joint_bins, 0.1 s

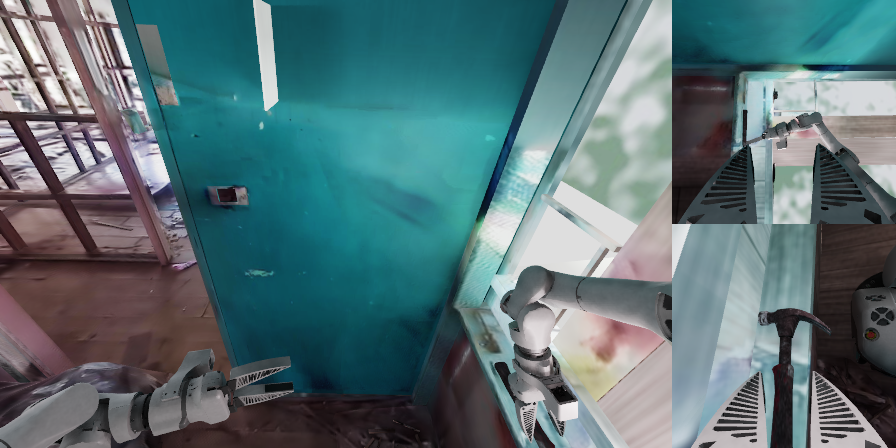R joints 12 -52 -100 -60 -60 70 43, 341 -490 884, -31 -30 -90, -8 95 -29, 61. L joints 57 52 20 -75 -82 55 -66, 363 119 1074, 26 -96 0, 0 0 100, 83. Base. Camera 60 29 1643, 84 -1 -54, 0 -100 3

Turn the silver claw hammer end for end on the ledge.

138 123 118 115 150 127 145 133 128 128 128 128 128 128 128 179 128 128 128
